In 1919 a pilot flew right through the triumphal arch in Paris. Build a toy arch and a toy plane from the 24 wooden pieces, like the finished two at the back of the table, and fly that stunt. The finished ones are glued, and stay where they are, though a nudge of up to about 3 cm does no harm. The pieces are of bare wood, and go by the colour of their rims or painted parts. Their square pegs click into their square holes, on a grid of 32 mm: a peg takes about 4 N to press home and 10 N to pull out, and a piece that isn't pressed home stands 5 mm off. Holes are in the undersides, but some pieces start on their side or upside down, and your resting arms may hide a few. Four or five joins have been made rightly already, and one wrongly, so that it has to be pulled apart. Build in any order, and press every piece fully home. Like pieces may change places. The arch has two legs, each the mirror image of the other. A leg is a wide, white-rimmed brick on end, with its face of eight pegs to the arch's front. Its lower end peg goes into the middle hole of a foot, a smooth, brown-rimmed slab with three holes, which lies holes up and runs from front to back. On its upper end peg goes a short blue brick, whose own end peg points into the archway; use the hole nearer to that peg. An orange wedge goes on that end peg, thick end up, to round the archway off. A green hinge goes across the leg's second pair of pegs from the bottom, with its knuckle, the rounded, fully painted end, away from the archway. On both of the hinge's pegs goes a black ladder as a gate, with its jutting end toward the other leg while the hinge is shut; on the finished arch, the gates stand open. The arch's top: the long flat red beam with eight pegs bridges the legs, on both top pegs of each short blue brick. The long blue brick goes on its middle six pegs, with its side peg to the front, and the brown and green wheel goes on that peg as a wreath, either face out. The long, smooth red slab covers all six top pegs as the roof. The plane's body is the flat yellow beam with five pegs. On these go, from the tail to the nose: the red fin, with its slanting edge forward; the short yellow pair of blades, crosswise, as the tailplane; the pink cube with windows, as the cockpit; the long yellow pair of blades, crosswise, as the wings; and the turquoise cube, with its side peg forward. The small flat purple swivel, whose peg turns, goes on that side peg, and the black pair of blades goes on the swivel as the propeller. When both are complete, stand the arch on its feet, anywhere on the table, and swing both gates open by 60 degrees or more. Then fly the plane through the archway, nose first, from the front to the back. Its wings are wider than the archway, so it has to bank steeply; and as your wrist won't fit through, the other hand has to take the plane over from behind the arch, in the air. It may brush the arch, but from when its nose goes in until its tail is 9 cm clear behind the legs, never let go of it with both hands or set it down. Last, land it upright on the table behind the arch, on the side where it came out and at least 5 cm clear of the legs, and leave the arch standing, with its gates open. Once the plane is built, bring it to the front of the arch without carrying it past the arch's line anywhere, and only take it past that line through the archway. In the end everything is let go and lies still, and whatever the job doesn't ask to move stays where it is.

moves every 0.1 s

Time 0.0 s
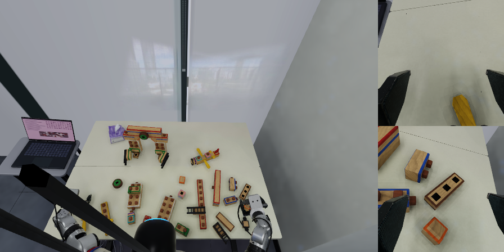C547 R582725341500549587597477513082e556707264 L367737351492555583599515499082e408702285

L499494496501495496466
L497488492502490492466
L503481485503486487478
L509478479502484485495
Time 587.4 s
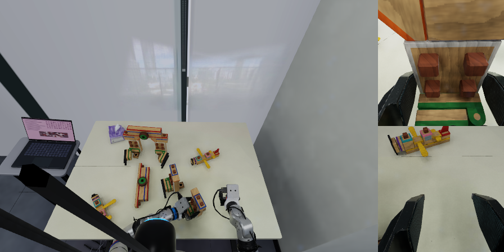C547 R551713346497552585600502502049e557705270 L516724332586529542543503410064e437720296

L500510498
L500511498
L500508498499501501517
L500505498499501501517
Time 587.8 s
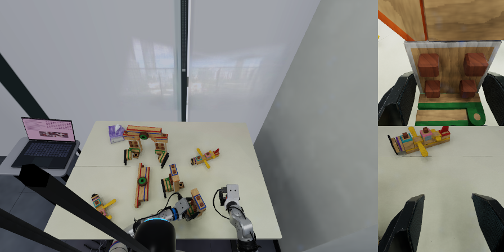C547 R551713346497552585600502502049e557705270 L516725333586528542543503410070e436721295

L499505498499501501515
L499507498
L499507498
L498508498498500502500
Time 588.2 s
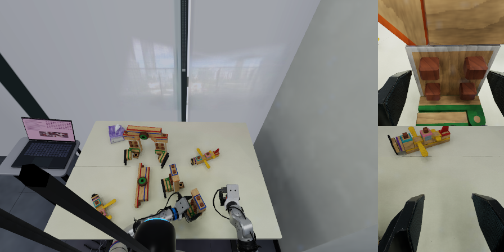C547 R551713346497552585600502502049e557705270 L517725333587527542543503410079e436721295

L499507498
L499505498
L499503499
hold
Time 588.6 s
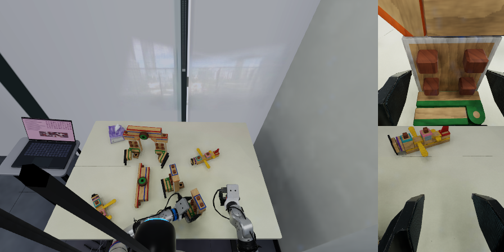C547 R551713346497552585600502502049e557705270 L516727332586529541543502410079e436721295

hold
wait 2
L497495498
L493490497
L488481494
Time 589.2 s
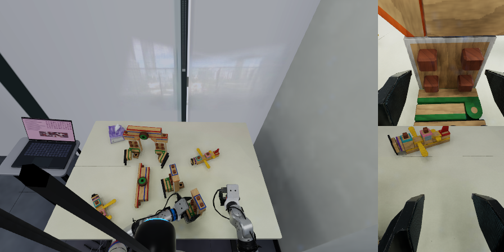C547 R551713346497552585600502502049e557705270 L515725331586529541542503409079e435720295

L485475493
L478465490
L472457489500499500500
L461457499502493503500
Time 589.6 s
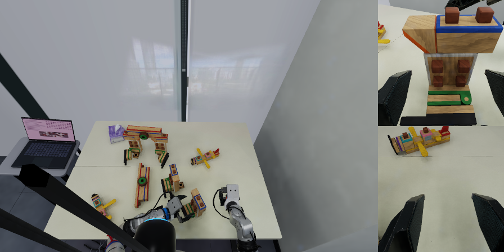C547 R551713346497552585600502502049e557705270 L507713329585529543544503410079e431717296

L454461510503487505500
L455472519503483506500
L461479521502483504500
L469487519501486503500
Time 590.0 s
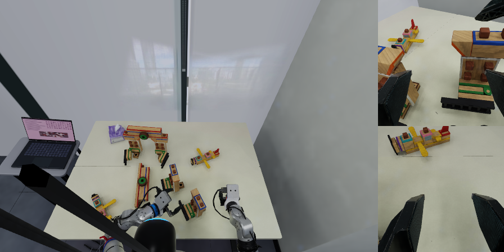C547 R551713346497552585600502502049e557705270 L494704334576531558558510419079e427713299

L469490522499485502500
L468491526498483502500e484483502
L473492523498485501500e486484502
L472495523496484500500
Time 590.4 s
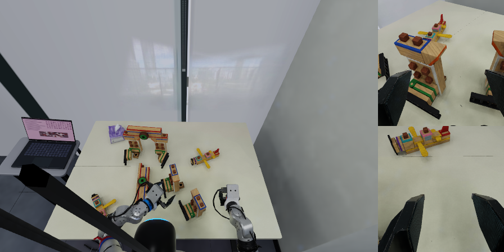C547 R551713346497552585600502502049e557705270 L482701342562533571571513431079e422708300

L472498524494483499500
L475498521495485499500
L473500521494484498500
L470504523493482498500
